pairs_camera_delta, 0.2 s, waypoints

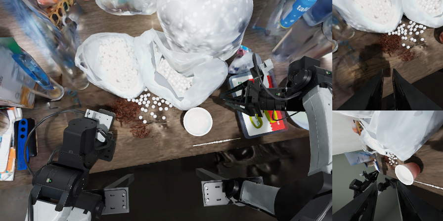R 173 -33 596, -83 -4 55, 49 38 78, 42. L -180 69 640, 9 -30 95, 96 27 -1, 22. Camera 762, 1 -19 -98

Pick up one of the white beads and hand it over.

R: position x=-16 y=-5 z=-16 rotation rx=+0.2 ry=-6.3 rz=+3.7 grip=+1 | L: position x=+35 y=-18 z=-4 rotation rx=-4.7 ry=-0.3 rz=+8.1 grip=-1
